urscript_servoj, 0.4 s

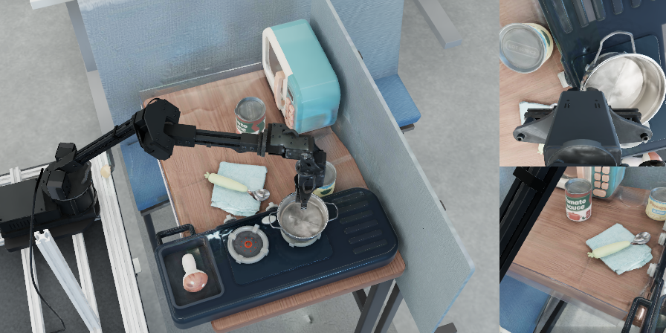R joints -23 46 -44 3 88 -5, 432 -177 112, -1 0 -100, -32 -95 0, 8. Camera 143 -790 1281, 15 51 -85, 95 -30 -1
servoj([-0.4039, 0.7984, -0.7714, 0.0467, 1.5371, -0.0880])
rq_move(215)

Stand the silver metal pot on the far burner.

servoj([-0.3915, 0.8028, -0.6946, 0.0485, 1.4568, -0.0747])
rq_move(255)
